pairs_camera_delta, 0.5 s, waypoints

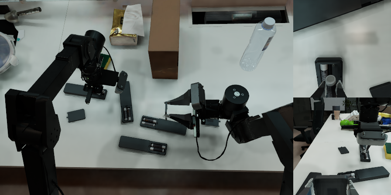R 67 34 803, -100 -1 9, 5 -88 47, 37. L -160 -26 926, 5 45 89, -20 88 -43, 9. Camera 864, -6 -43 -90

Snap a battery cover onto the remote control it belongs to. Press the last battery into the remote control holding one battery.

R: position x=+0 y=+0 z=-4 rotation rx=+1.2 ry=-0.6 rz=-0.4 grip=-11 | L: position x=+0 y=+0 z=+0 grip=-9
